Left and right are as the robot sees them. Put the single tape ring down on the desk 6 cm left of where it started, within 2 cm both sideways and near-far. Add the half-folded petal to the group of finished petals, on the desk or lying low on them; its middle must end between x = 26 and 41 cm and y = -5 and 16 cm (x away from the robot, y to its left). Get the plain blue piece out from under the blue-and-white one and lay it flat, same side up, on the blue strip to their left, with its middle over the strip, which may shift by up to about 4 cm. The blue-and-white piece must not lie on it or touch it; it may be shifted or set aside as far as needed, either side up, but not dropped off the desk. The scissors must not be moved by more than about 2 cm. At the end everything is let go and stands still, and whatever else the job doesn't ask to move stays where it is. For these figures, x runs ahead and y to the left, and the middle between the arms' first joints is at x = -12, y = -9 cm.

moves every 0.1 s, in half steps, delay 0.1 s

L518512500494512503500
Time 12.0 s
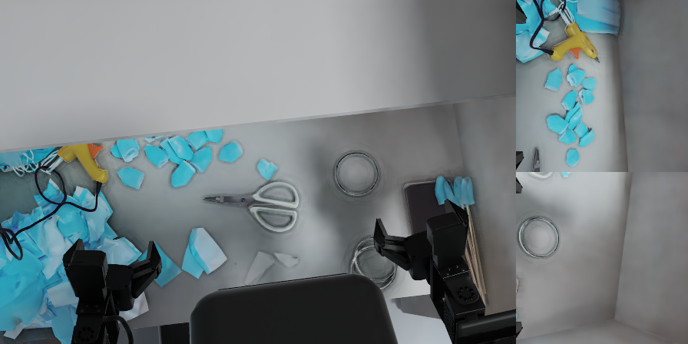C580 R564762282480560577596496528107e589697160 L446762269501560580600501498107e450699145

L534524497485524507500
L558536500481534510500e412522536
L574542503479540512500e406532553
L586552502477548512500
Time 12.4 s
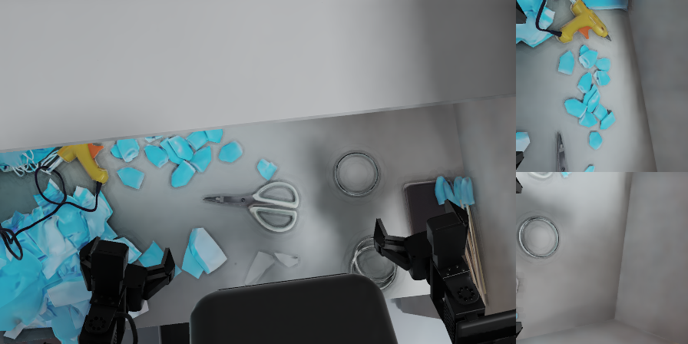C580 R564762282480560577596496528107e589697160 L454769268510569571598505481107e440702150

L588556505475550512500
L584562504475550514500
L581562510477550514500
L561556510477548514500
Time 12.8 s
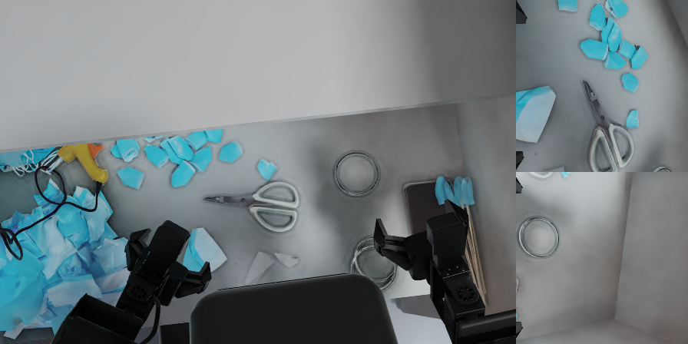C580 R564762282480560577596496528107e589697160 L472782266525583549585505448107e427711167

L541544512479546514500
L519530514483538512500
L507522515487532511500
L499510512493518507500
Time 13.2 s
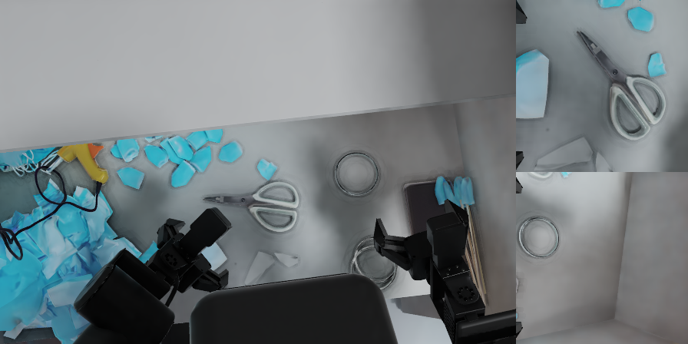C580 R564762282480560577596496528107e589697160 L480792265530592526566500425107e421717188

L495502510500506504500
hold
hold
hold
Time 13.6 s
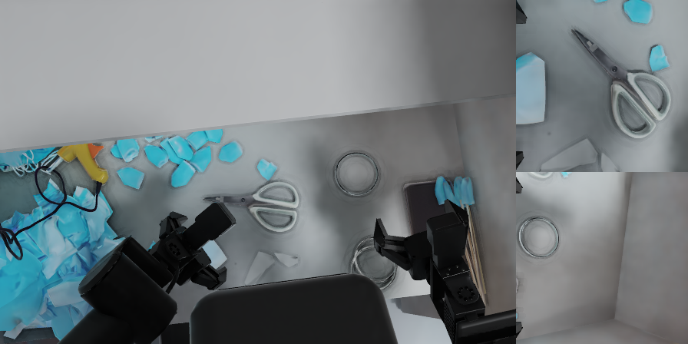C580 R564762282480560577596496528107e589697160 L480792267529593523562500422107e419718194

L506520505
L513540509
L513550509
L511548507
L504532502
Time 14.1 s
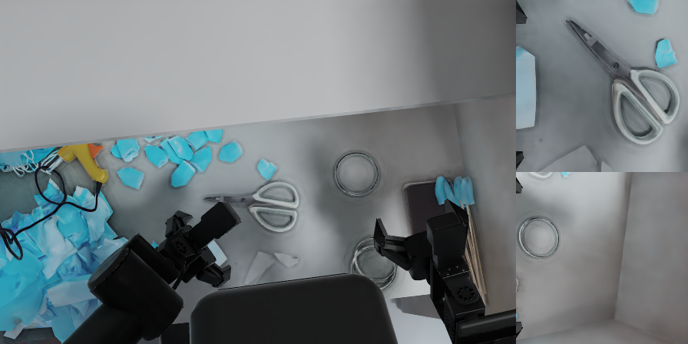C580 R564762282480560577596496528107e589697160 L482800268529593523562501421107e422719195

L502518500
L502506502500502500471
L502502502500500500471
L502498502500500500478
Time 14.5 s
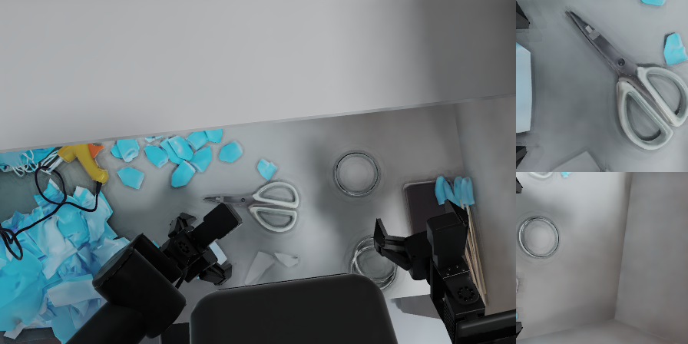C580 R564762282480560577596496528107e589697160 L482803268529593523561501421093e423720196

L500496500500500500494
L498500500500500500494
L498500500500500500494
L498492500500500500504
L500486500
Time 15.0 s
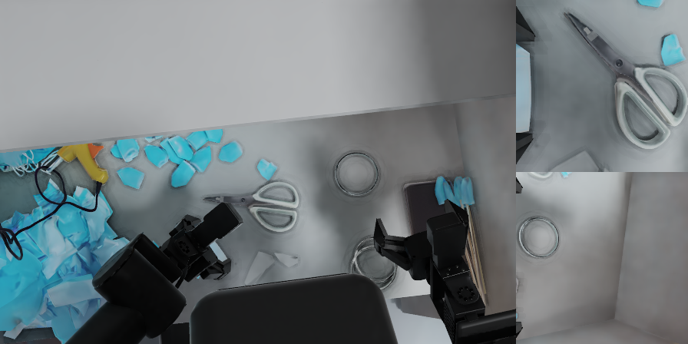C580 R564762282480560577596496528107e589697160 L482802268529593523561501421085e422720196

L500476500
L500468500
L500478502
L500492502
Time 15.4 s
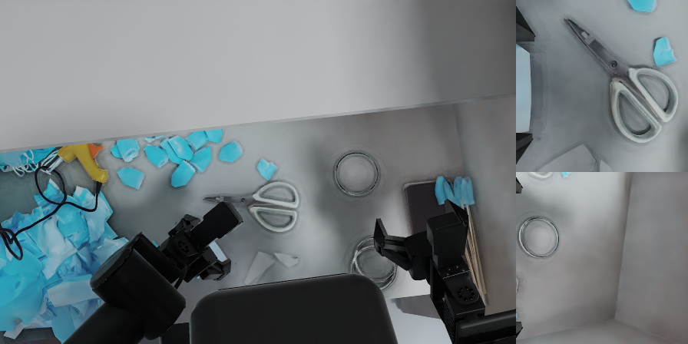C580 R564762282480560577596496528107e589697160 L482798268529593523561501421085e422719196

hold
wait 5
L501496514500486500500
L503492528500470500500
L514502546500458498500
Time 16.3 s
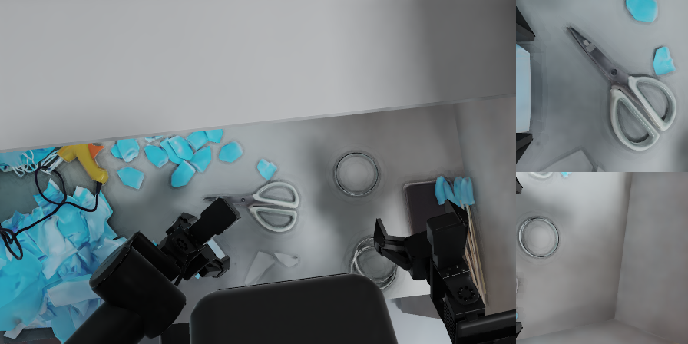C580 R564762282480560577596496528107e589697160 L481797270526593525566501425085e425720195

L517516556500452496500
L512528537500452496500
L508532517500454498500
L508526499498470498500
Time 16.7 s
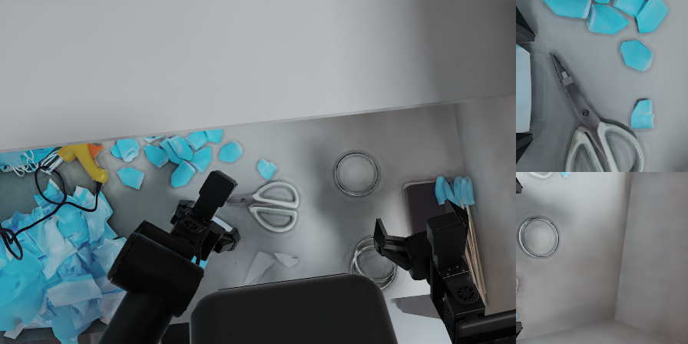C580 R564762282480560577596496528107e589697160 L482800279517593534587502450085e441726193

L509514495498484498500
L502506500500492500514
L502502500500498500511e496500504
L500500500500500500508e489500507
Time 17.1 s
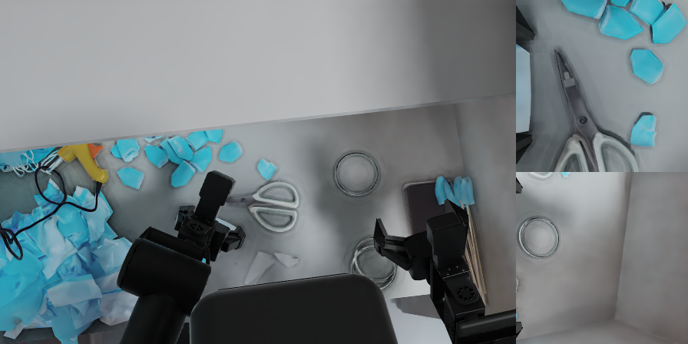C580 R564762282480560577596496528107e589697160 L483803279515593534592500460090e449726190

L498498504
L502498502
L504498500
hold
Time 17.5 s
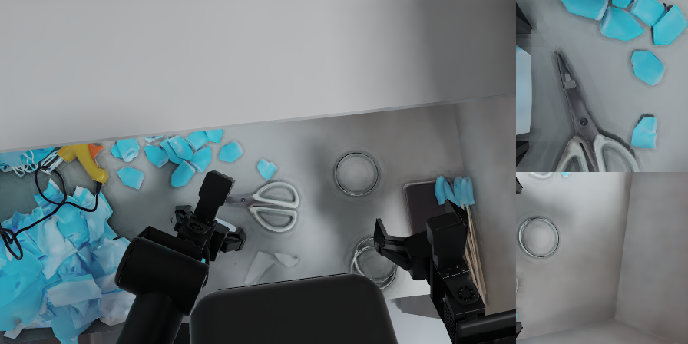C580 R564762282480560577596496528107e589697160 L483803279514593534592501460095e448726191

hold
hold
hold
hold
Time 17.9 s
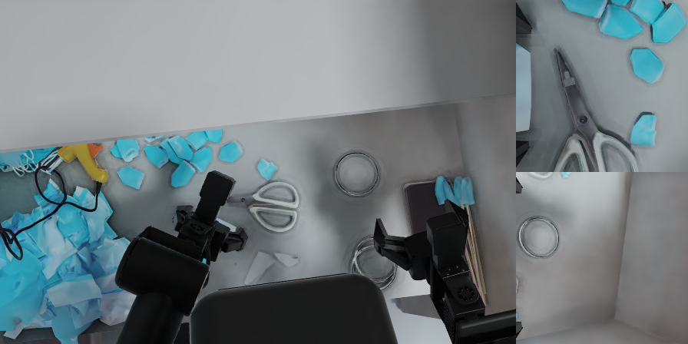C580 R564762282480560577596496528107e589697160 L483803279514593534592501460095e448726191

L498488500
L498474498
L492454483500498500483
L485444466500496500483
L471452443500494500479
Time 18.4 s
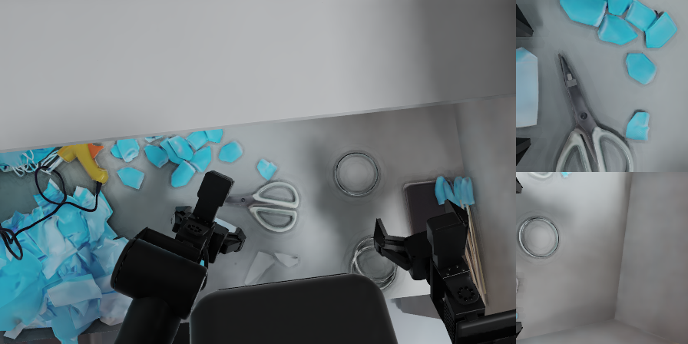C580 R564762282480560577596496528107e589697160 L482796277514593535592501461086e447725188

L461462424500494500488e463474426
L461480424498494500485e463472430
L464492438498496502489
L478502458498496502493
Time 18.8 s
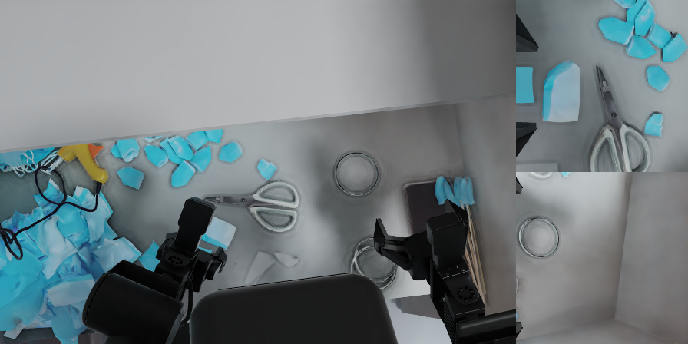C580 R564762282480560577596496528107e589697160 L476789265513592536593500464066e442721177

L485504470
L491504485
L495502493
hold
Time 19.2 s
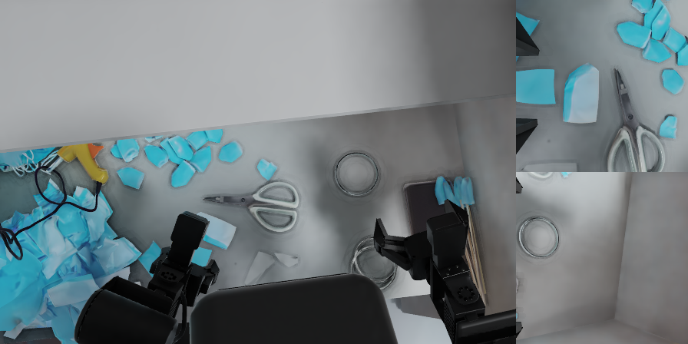C580 R564762282480560577596496528107e589697160 L474789260513593535594501465061e441719172

hold
L496500500
L496500500
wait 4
L501522508
L504542517
L505552515
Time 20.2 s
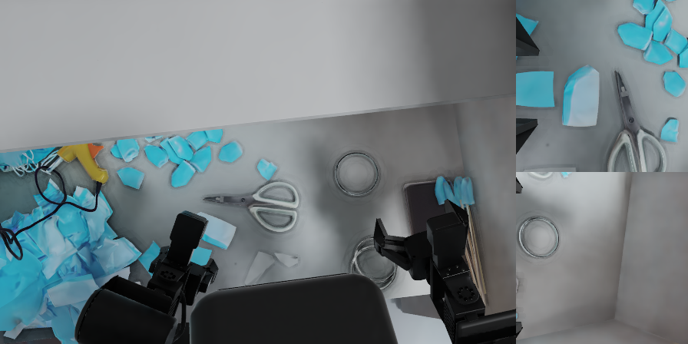C580 R564762282480560577596496528107e589697160 L473792261512593535594501465061e441719172

L507550511
L506534503
L506518501
L506506503500500498474
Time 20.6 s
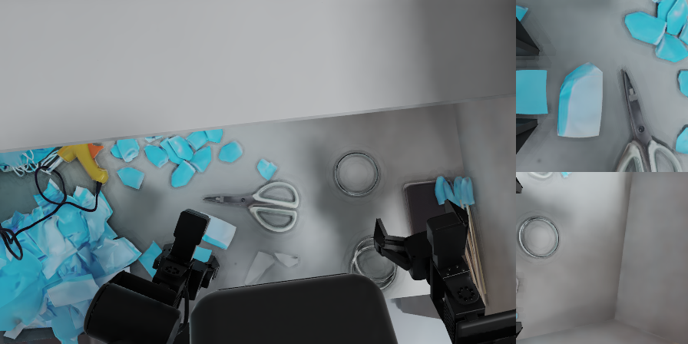C580 R564762282480560577596496528107e589697160 L474800262512593535594501465061e441720174

L504502502500500498474e491500507
L504500502500500498482e491500505
L500502500500500500494
L502502500500500500494
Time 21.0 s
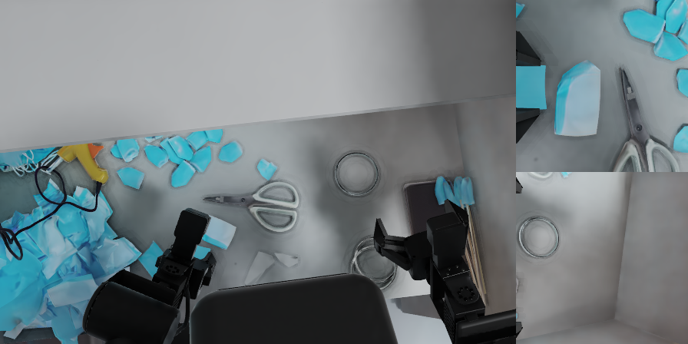C580 R564762282480560577596496528107e589697160 L474800263513593535594500466042e440720175

L502502500500500500494
L502494498500500500504
L502488498
L502476500
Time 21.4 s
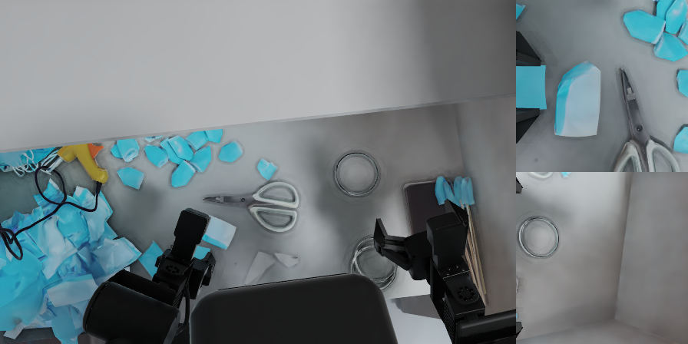C580 R564762282480560577596496528107e589697160 L474800263512593535594501466042e440720175

L502468502
L502478502
L500490502e489500505
Le489500505
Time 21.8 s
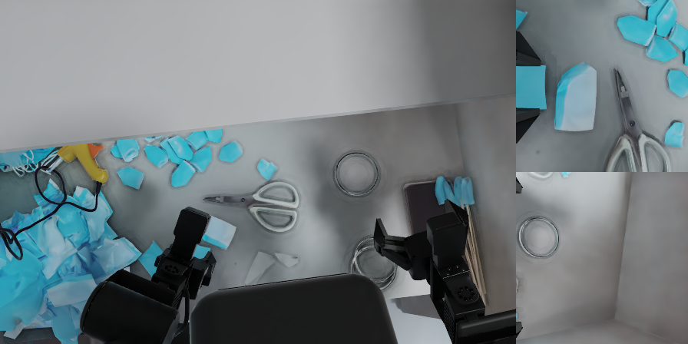C580 R564762282480560577596496528107e589697160 L475796262513593535594500466042e440720174

L496498504
L500498504
L500498504
hold
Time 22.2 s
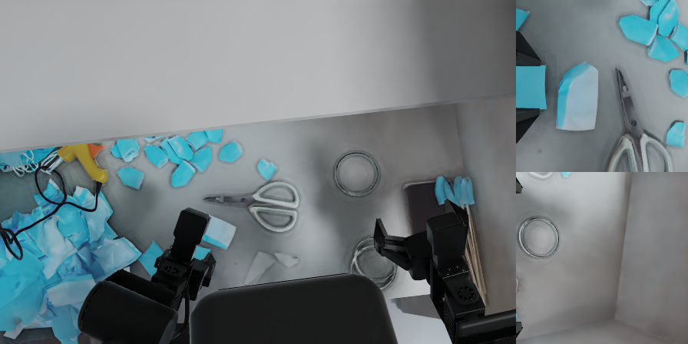C580 R564762282480560577596496528107e589697160 L474796262512593535594500466042e439720174

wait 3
L482494498500490500500
L464492494500478500500
L437498484498468500500
L422506478498464500500
L435520482498462500500
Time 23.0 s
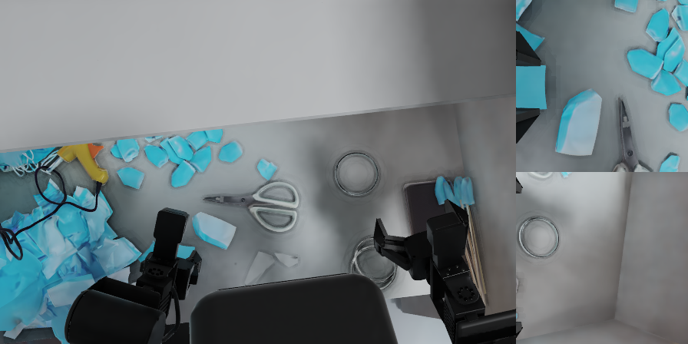C580 R564762282480560577596496528107e589697160 L465794262507593537598501481042e443719170

L461532484498464500500e532494481
L489528487498476498500e513498493
L491518491498488500500
L498508496498496500514
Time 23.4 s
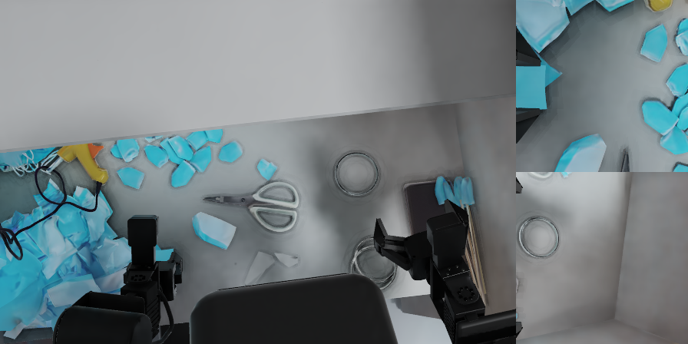C580 R564762282480560577596496528107e589697160 L458799260499593538600501501042e448717166

L500506496498498500511
L502502498500500500508
hold
hold
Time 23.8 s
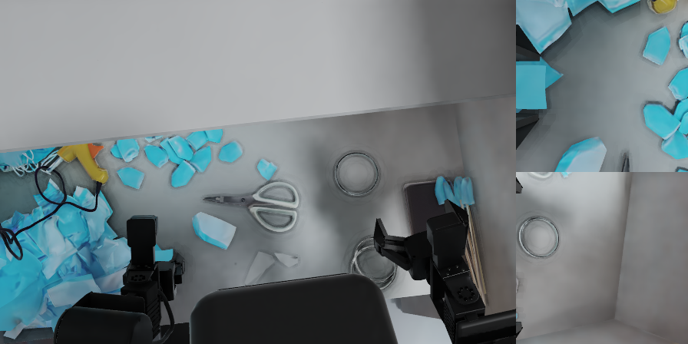C580 R564762282480560577596496528107e589697160 L458799260498593538600501503052e448718166

L502502496
L502502496
hold
hold
hold
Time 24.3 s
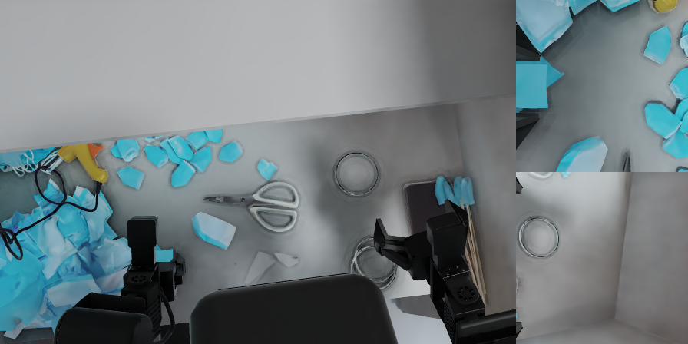C580 R564762282480560577596496528107e589697160 L458799260499593538600501503052e448718166

hold
L507484507
L513466513
L542456542506506499500
L568454563512512497500e492520541
L592462583515516495500e492528563
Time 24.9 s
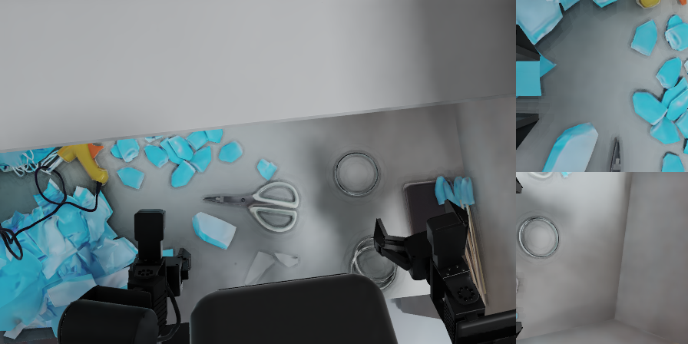C580 R564762282480560577596496528107e589697160 L463794264499592539600501500052e450719170

L595470596514518497500
L605478601516518498500
L609480601518520498500
L607488599516520498500e500522599
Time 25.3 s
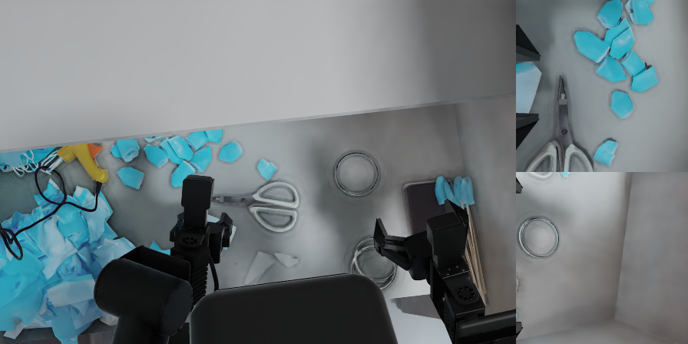C580 R564762282480560577596496528107e589697160 L483789281506588547599500488052e451725183

L607490601517520496500e500516606
L582494586516520498500
L566494569514518499500
L544498544512514499500
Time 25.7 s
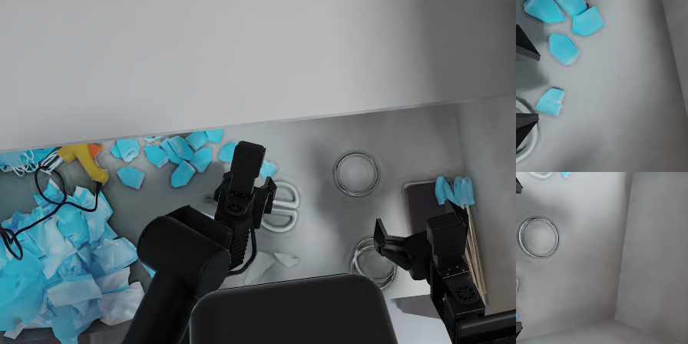C580 R564762282480560577596496528107e589697160 L501788298515582555597500475052e451727200

L531498531510512499500e472498541
L513502513506506501500e471498527
L497500510
hold
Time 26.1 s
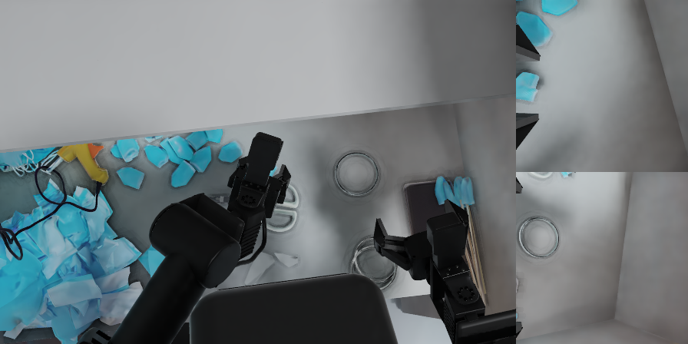C580 R564762282480560577596496528107e589697160 L507788303518579558595501469052e449727207

hold
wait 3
L501518508500506500500
L504538517500510500500
L498548518500512502500
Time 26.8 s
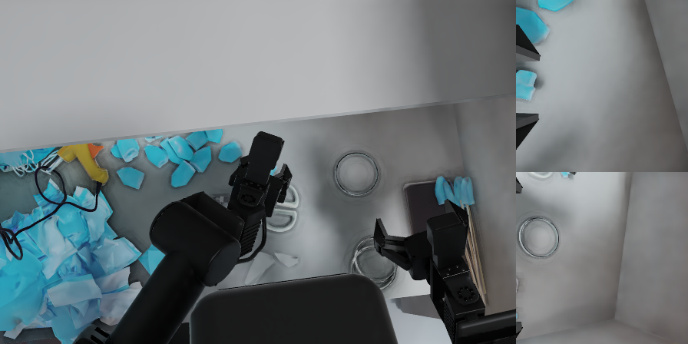C580 R564762282480560577596496528107e589697160 L508791304521579558594500467052e448727208

L501548512500512500500e476494538
L497532506500508500500e477494528
L494518503
L502504504502500500475
